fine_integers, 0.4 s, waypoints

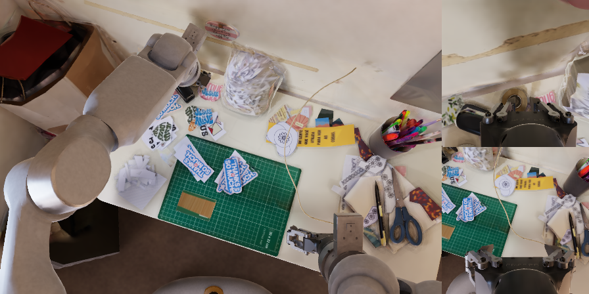R 321 -215 172, 35 1 -94, 2 -100 0, 94. L 701 42 13, 27 -16 -95, -50 -86 0, 27. Camera 267 -24 1103, 22 1 -97, 3 -100 0
32110,-21539,17167,-30910,-300,-5508,9448,70077,4168,1294,29185,-7905,4621,2735

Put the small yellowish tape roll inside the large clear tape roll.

32095,-21551,17147,-30922,-297,-5500,9437,69975,4169,1259,29189,-7908,4620,0
